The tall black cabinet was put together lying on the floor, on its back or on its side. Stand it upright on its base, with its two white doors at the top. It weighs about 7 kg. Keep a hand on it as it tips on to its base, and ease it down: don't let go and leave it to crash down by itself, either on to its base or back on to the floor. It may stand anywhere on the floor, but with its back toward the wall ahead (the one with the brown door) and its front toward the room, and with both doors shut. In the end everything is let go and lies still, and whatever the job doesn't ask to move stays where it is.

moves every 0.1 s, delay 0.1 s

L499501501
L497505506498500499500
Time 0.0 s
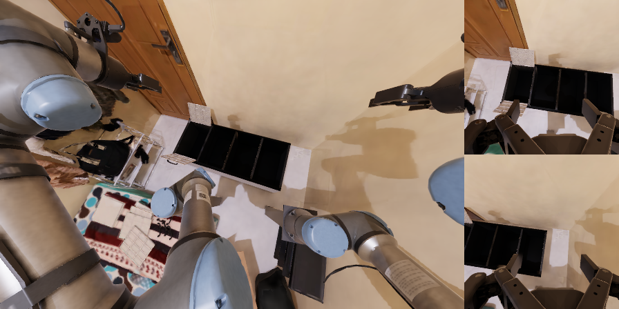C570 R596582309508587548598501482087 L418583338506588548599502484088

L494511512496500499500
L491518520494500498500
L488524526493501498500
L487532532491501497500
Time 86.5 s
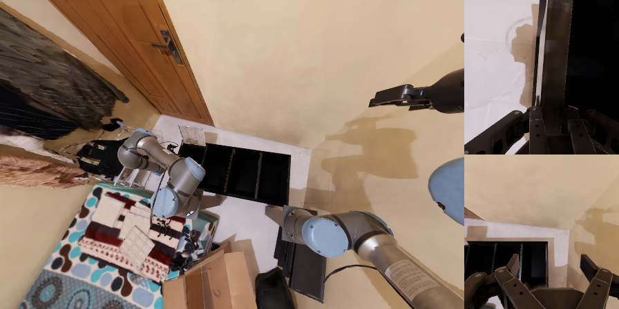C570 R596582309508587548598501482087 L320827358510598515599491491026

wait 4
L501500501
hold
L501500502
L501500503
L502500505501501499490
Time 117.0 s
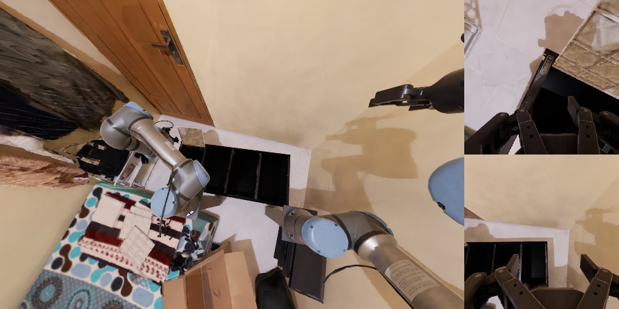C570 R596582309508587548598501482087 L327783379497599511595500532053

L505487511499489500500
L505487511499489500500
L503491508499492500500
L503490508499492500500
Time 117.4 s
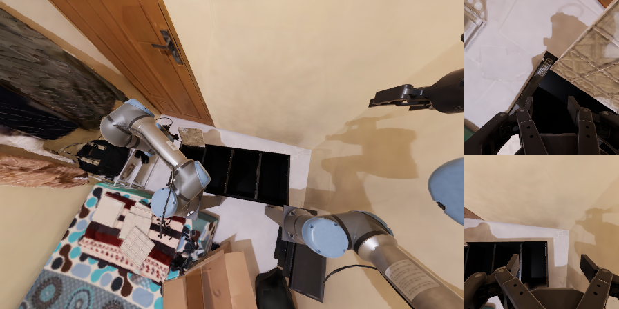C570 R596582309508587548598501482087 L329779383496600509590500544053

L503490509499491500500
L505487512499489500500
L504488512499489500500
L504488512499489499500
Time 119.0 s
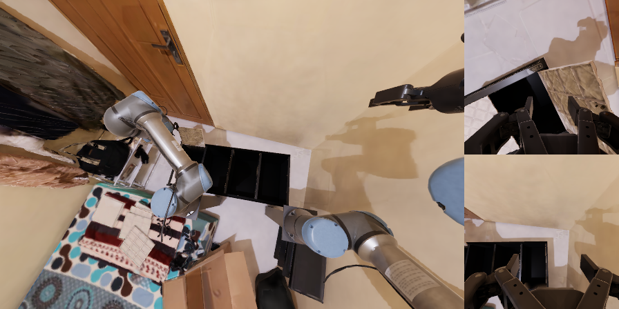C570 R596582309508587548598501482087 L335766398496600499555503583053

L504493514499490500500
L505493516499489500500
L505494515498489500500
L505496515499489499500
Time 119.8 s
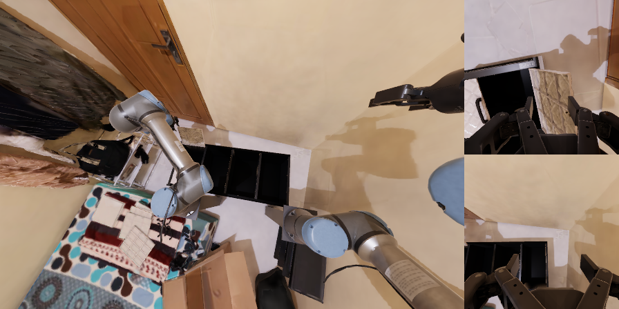C570 R596582309508587548598501482087 L338762409497600496531505595053

L503500508499495499500
L503501507500497500500
L503503508500498500500
L503503510500497500500
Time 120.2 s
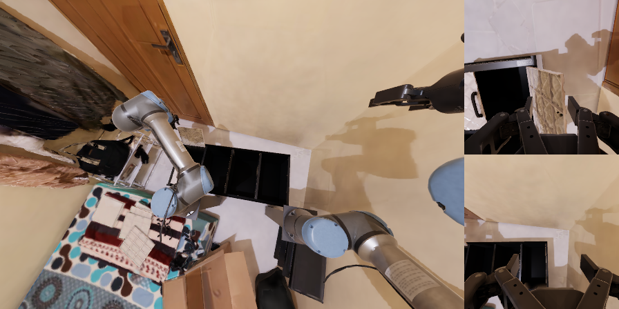C570 R596582309508587548598501482087 L339762412497600494525506597053

L503503509
L503503508499498500500
L503503508499498500500
L503503507
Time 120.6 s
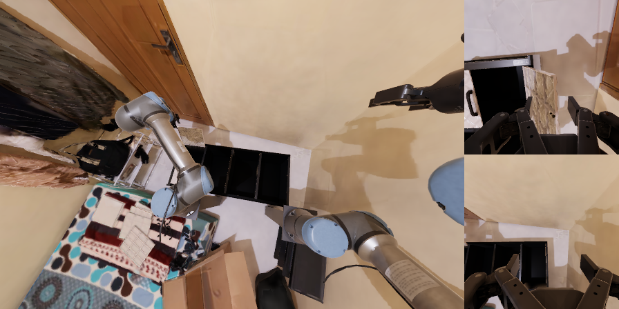C570 R596582309508587548598501482087 L340763416498600494522507597053

L502503505500498500500
L502502505
L502502505
L503502505500499500500
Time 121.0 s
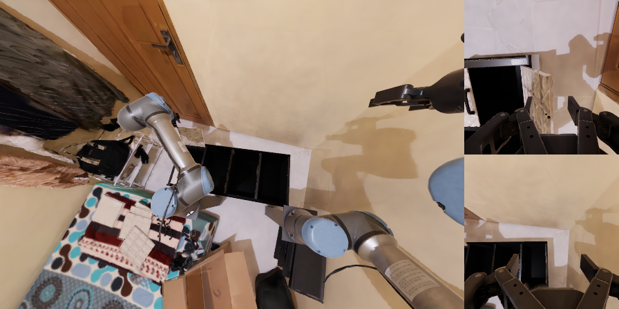C570 R596582309508587548598501482087 L340763418498600494520507598053

L503503504
L502502503
L502502503500499499500
L502502503
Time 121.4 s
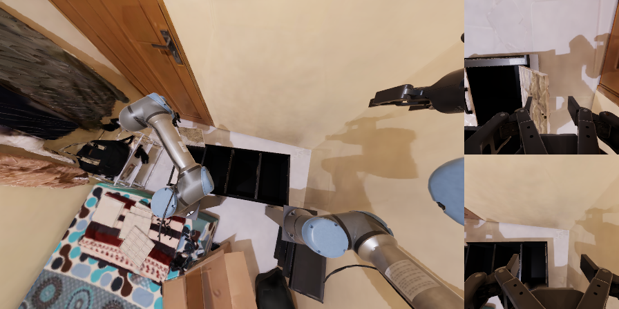C570 R596582309508587548598501482087 L341763419498600494519507598053

L502502503
L501502502499499500500
L502501503
L502502503
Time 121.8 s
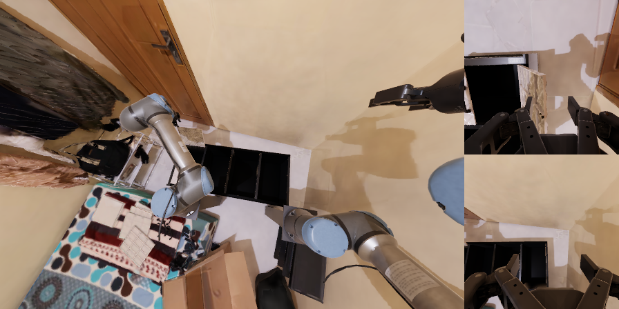C570 R596582309508587548598501482087 L341764420498600493518507598053

L502502503
L501502502
L501501502500499500500
L501501502
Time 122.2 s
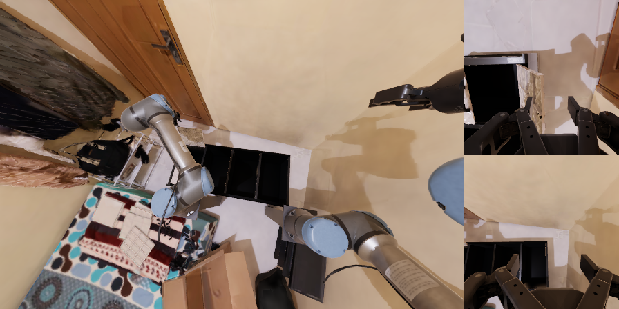C570 R596582309508587548598501482087 L341764421498600493518507598053

L502502503
L502502502
L502502501
hold
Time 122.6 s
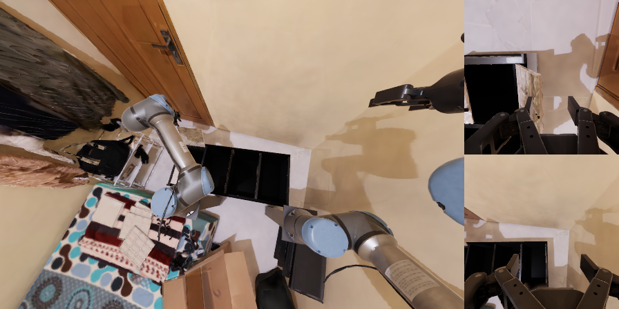C570 R596582309508587548598501482087 L341764422498600493517507598053

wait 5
L499505496
L498509493
L497513490
L496513490
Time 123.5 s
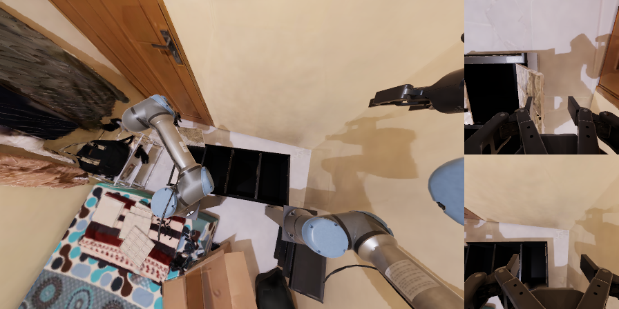C570 R596582309508587548598501482087 L341767420498600493517507598053

L497514489
L497511491
L498513493
L498514496
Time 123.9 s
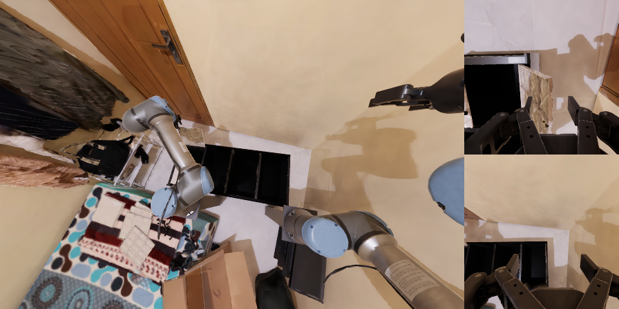C570 R596582309508587548598501482087 L341771417498600493517507598053

L498517497
L497514498
L497513496
L497511494501499500500
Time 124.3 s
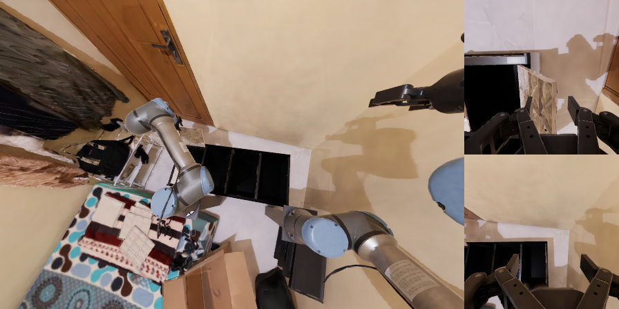C570 R596582309508587548598501482087 L341777416499600493517507598053

L497505490503499500500
L497499486504500500500
L497494487503500500500
L495491489503500500500
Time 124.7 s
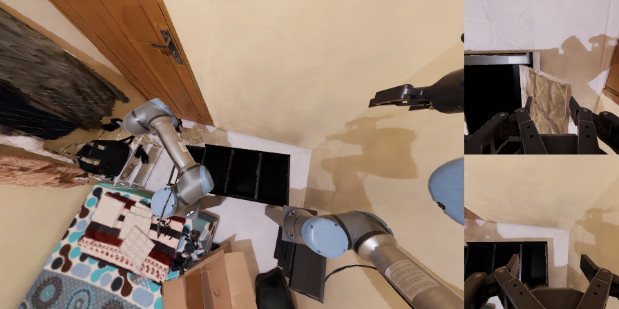C570 R596582309508587548598501482087 L340779412499600496517504599053

L495492488504500499500
L495492486504500499500
L495492486504500499500
L496493488503500500500
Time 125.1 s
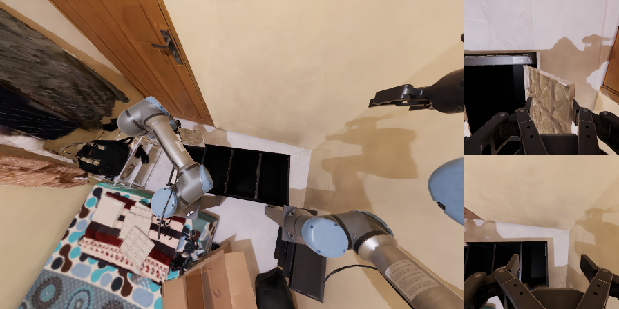C570 R596582309508587548598501482087 L339776407500600500517500599053

L495494487504500500500
L495495487504500500500
L495495485504500499500
L495495485504500500500
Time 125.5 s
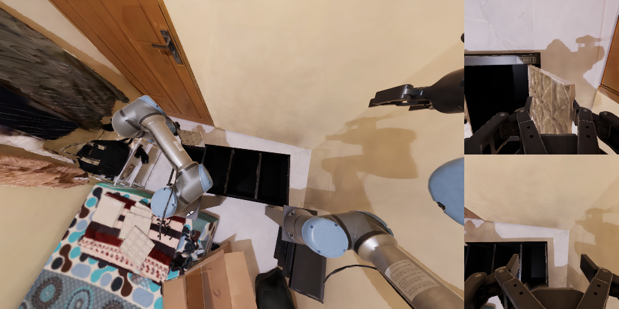C570 R596582309508587548598501482087 L339775402501600505517495598053

L495494485504500500500
L495494485504500500500
L496495490503500499500
L496497489503500500500
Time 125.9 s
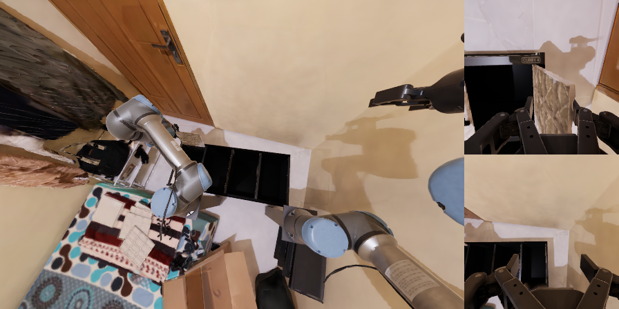C570 R596582309508587548598501482087 L338774396501600510517490598053

L496498488504500500500
L495498484504500500500
L495498485504500499500
L495498485504500499500
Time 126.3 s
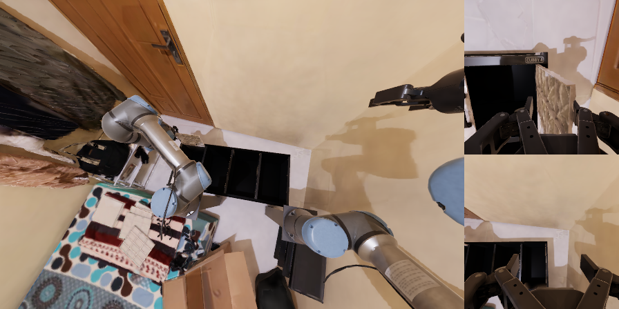C570 R596582309508587548598501482087 L337774392502599513517487598053

L495498485505500499500
L495498485504500500500
L495499486504500500500
L495500486504500500500
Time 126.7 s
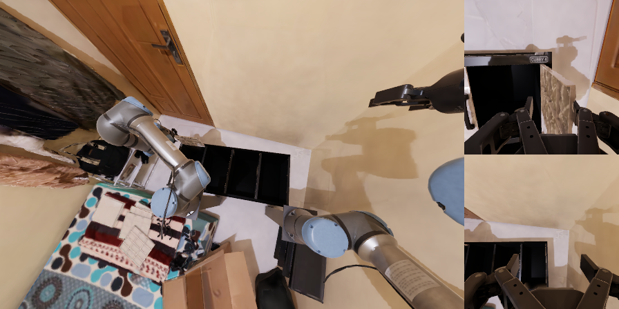C570 R596582309508587548598501482087 L336774386503598519517481597053

L495502485504500500500
L496503484504500500500
L497504484504500499500
L496504484504500499500
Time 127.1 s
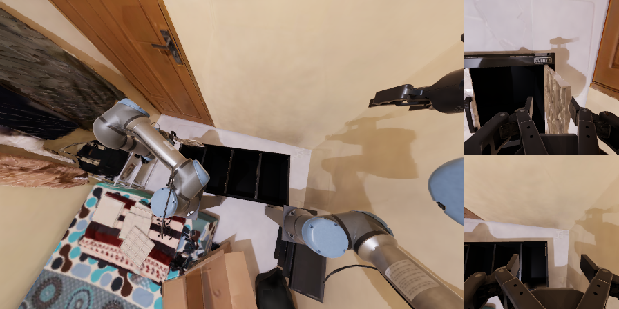C570 R596582309508587548598501482087 L335775381503597524517476596053

L496504484503500499500
L497505485503500500500
L497506485504500499500
L497507485504500499500
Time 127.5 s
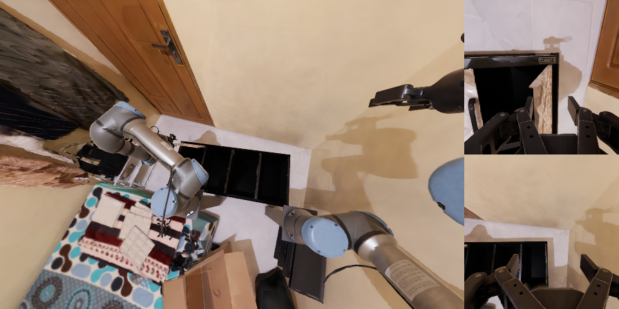C570 R596582309508587548598501482087 L334777376504596528516471594053

L496507485504500499500
L497507485503500500500
L497507485504500500500
L497506486504500500500
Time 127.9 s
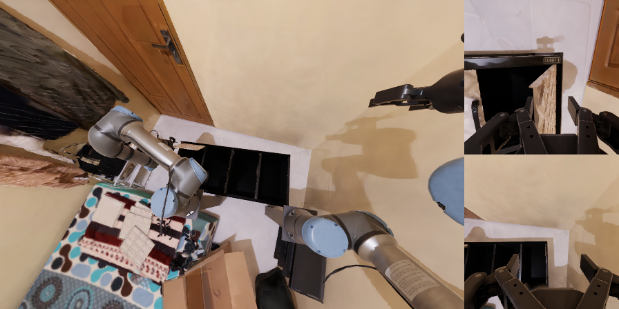C570 R596582309508587548598501482087 L333780370505594533516467593053

L497507486504500499500
L497509487
L497510486503500499500
L497510487
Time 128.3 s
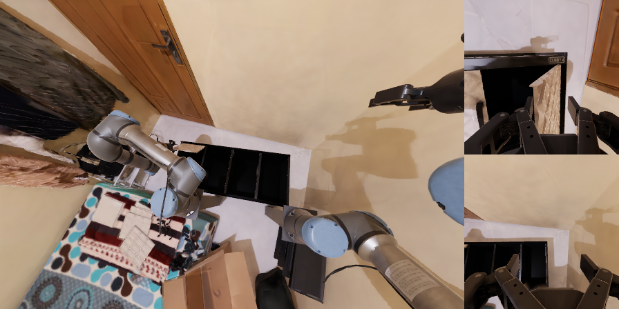C570 R596582309508587548598501482087 L332783366506593536516463592053

L496510487504500500500
L497510487
L497509487503499500500
L498510488503499499500
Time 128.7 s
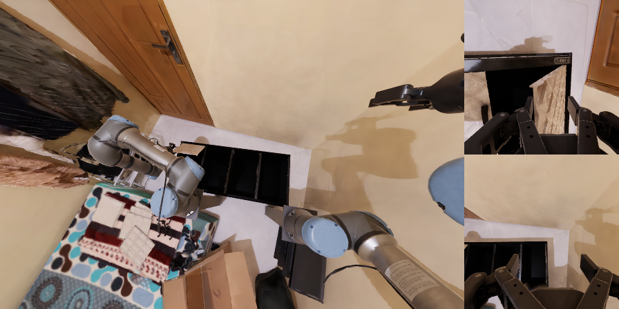C570 R596582309508587548598501482087 L331786362506592540516460590053

L497511489503500499500
L497512490503500499500
L497512490503500500500
L497512490504500500500
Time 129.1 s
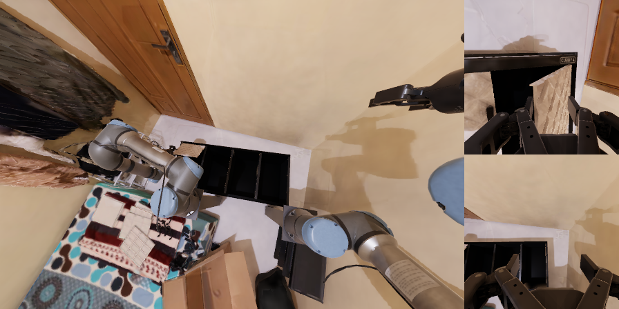C570 R596582309508587548598501482087 L331790358507590543515457589053

L497512489503500500500
L496511490503500500500
L497512491503500500500
L497513492503500500500
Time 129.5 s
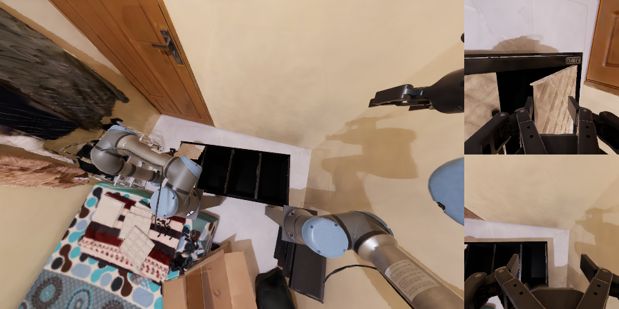C570 R596582309508587548598501482087 L330795354507588547515453587053

L498514492503500499500
L497514492503500499500
L497514492503500499500
L498513492503500500500
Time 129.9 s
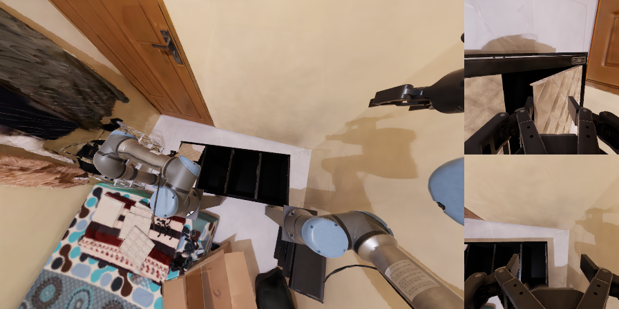C570 R596582309508587548598501482087 L329799351508586550514450585053

L498513493
L498514494503500500500
L497515495503500500500
L498515494504500499500
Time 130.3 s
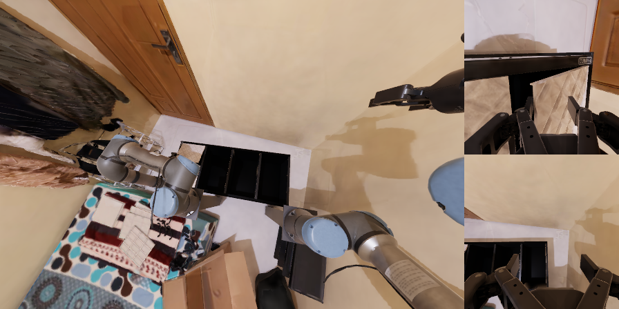C570 R596582309508587548598501482087 L329805349509584553514446583053

L498512495
L499511501503500499500
L500511508503500500500
L501511511504500500500
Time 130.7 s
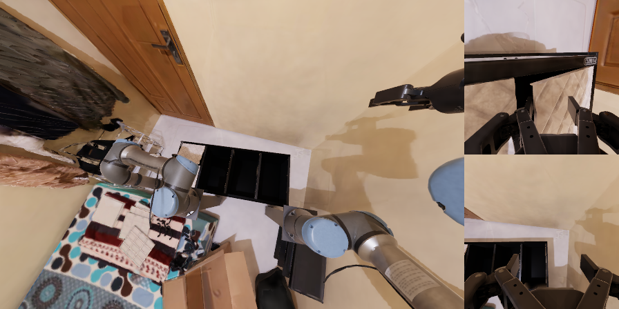C570 R596582309508587548598501482087 L329810349509582556514443581053

L500511503497500501500
L499512495490500502500
L498509493489500502500
L496506491488500502500
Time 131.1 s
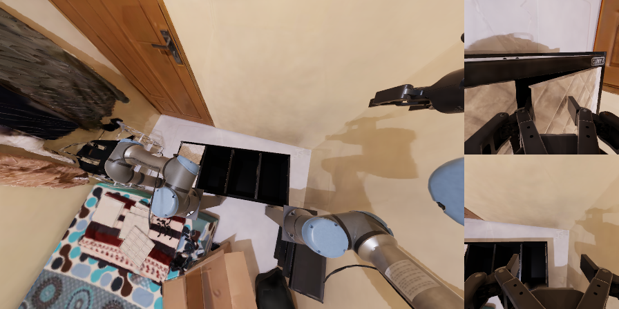C570 R596582309508587548598501482087 L329814348508587550515450585053

L495505488485500503500
L496504489486500502500
L497504490485500503500
L496504489483500503500
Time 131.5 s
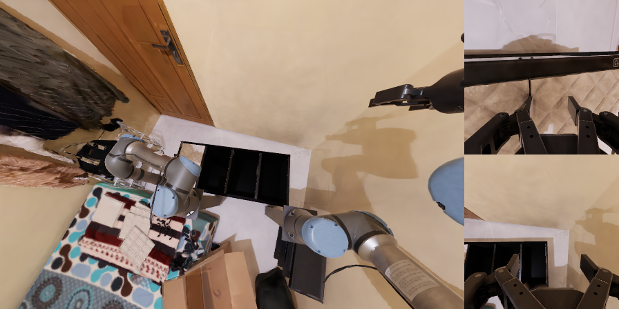C570 R596582309508587548598501482087 L329816345506593536516463592053

L496506490479500504500
L496506492479499504500
L497505497481499504500
L498505498482500504500
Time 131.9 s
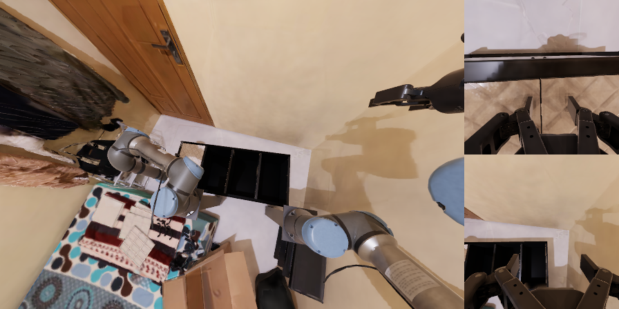C570 R596582309508587548598501482087 L328818342502599513516487598053

L496497501490500502500
L493490502498500500500
L491485503503500499500
L491488503
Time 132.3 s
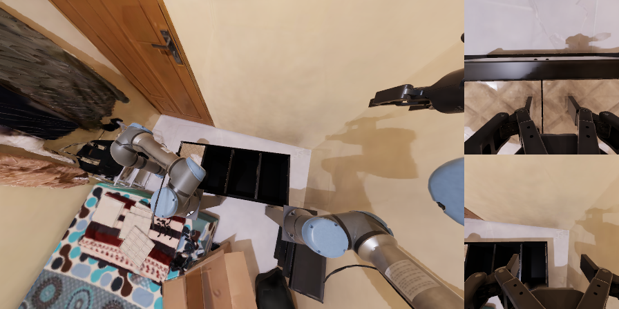C570 R596582309508587548598501482087 L327817342500600502516498599053

L490490503502500500500
L487491502503500500500
L484489502504500500500
L483489503504500500500
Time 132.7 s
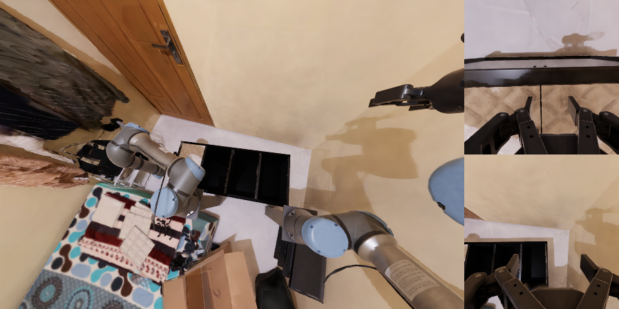C570 R596582309508587548598501482087 L323814343501600506517494598053

L484489503503500500500
L484490503503500500500
L484489503503500500500
L489493502
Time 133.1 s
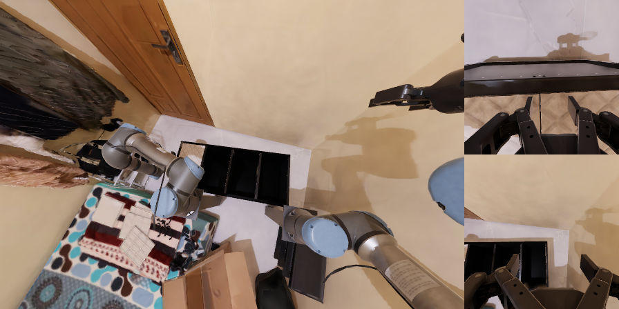C570 R596582309508587548598501482087 L318811344501600509517491598053

L494496501
L497498500
L498498500
L498499500
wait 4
